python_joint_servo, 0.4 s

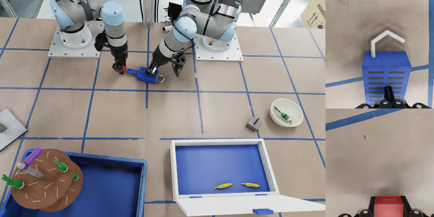R joints 117 -98 149 -142 -90 131, 203 -121 20, 0 0 -100, -96 26 0, 39. L joints -112 -92 -142 -31 64 -98, 241 6 48, -11 -41 -91, 97 -26 0, 0. Camera 878 10 813, -50 6 -86, 2 100 6
right.servo_j([2.039, -1.705, 2.601, -2.479, -1.570, 2.291])
right.gripper.move(0.039)
left.servo_j([-1.948, -1.601, -2.483, -0.547, 1.124, -1.717])
left.gripper.move(0.000)

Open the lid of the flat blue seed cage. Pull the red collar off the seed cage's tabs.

right.servo_j([2.031, -1.716, 2.608, -2.473, -1.570, 2.283])
right.gripper.move(0.000)
left.servo_j([-1.948, -1.583, -2.485, -0.563, 1.125, -1.716])
